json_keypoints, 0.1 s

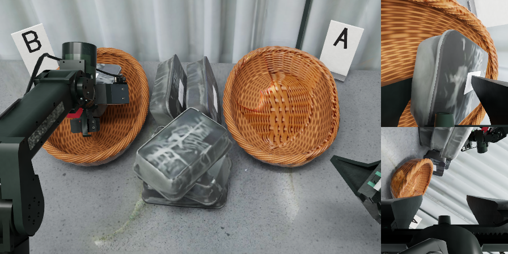R 334 -208 189, 76 61 -21, -17 50 85, 83. L 610 289 61, 61 25 -75, 76 8 64, 79. Camera -1 1 699, 64 5 -77, 4 -100 -3
{"right": {"points": [242.7, -281.6, 214.7, 342.9, -234.4, 145.4, 325.8, -182.6, 233.0]}, "left": {"points": [536.5, 259.6, 151.0, 647.5, 293.0, 92.5, 572.0, 285.2, 28.7]}}

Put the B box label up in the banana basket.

{"right": {"points": [242.7, -281.5, 214.6, 343.0, -234.4, 145.2, 325.8, -182.3, 233.1]}, "left": {"points": [530.1, 258.0, 149.5, 639.5, 289.8, 86.7, 561.0, 279.9, 25.1]}}
